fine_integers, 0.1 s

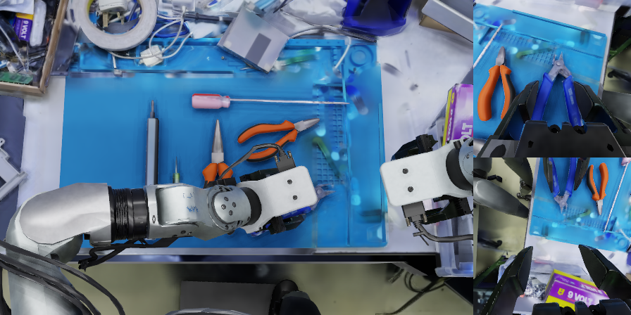R 254 -221 112, -8 32 -94, 97 24 -1, 67. L 248 -90 22, 22 -66 -72, -95 -32 0, 53. Camera 141 5 847, 19 -1 -98, 4 -100 2
25440,-22106,11235,-17662,-22447,-2967,6680,24775,-9012,2207,20834,-15006,8418,5252

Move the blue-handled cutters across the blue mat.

25446,-22124,11236,-17642,-22452,-2959,6806,24706,-9428,1788,20776,-14923,8486,1231
